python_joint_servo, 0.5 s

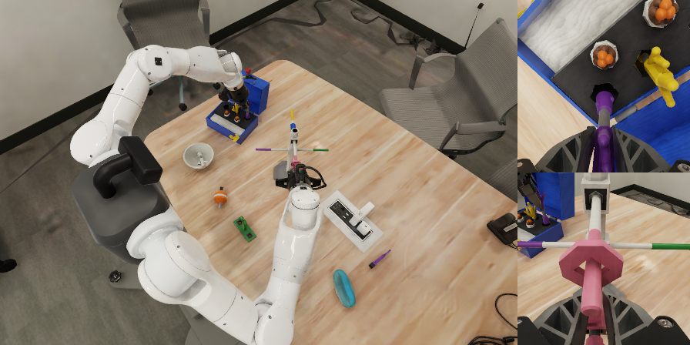R joints -65 -41 61 -109 41 41 25, 482 -78 215, 51 68 -52, 80 -60 0, 12. L joints -19 -58 67 -57 65 -38 23, 573 334 123, 25 -8 -97, 36 93 1, 13. Camera 44 -447 1146, 31 41 -86, 79 -61 0
right.servo_j([-1.132, -0.722, 1.065, -1.905, 0.721, 0.720, 0.435])
right.gripper.move(0.012)
left.servo_j([-0.329, -1.011, 1.175, -0.997, 1.132, -0.668, 0.405])
left.gripper.move(0.013)

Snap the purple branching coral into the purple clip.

right.servo_j([-1.112, -0.700, 1.034, -1.905, 0.755, 0.705, 0.410])
right.gripper.move(0.005)
left.servo_j([-0.358, -1.006, 1.180, -1.007, 1.140, -0.687, 0.415])
left.gripper.move(0.007)
